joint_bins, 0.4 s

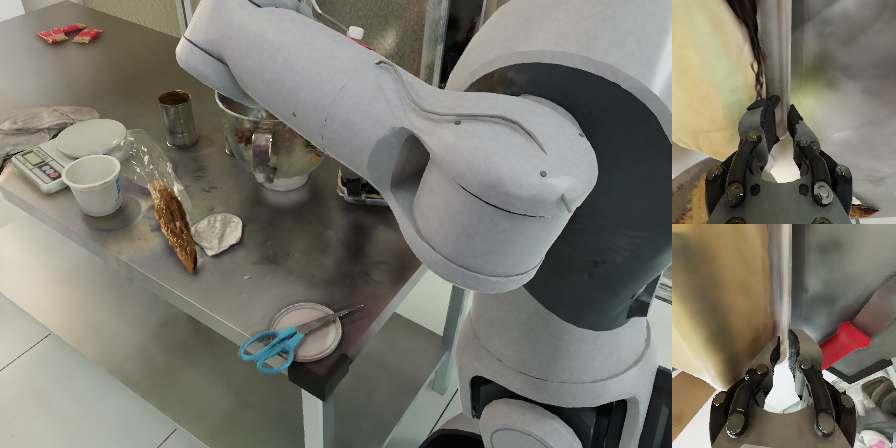R joints 4 17 -20 -125 1 -9 66, 204 -353 36, -3 33 -94, 41 -86 -31, 9. L joints -21 -94 36 -87 53 -36 -10, 337 -112 34, 1 -29 -96, -43 86 -26, 8. Camera -102 600 677, 43 -62 -65, -82 -57 0

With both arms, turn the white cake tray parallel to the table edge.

130 116 128 136 120 94 123 0 128 158 128 79 94 162 94 0
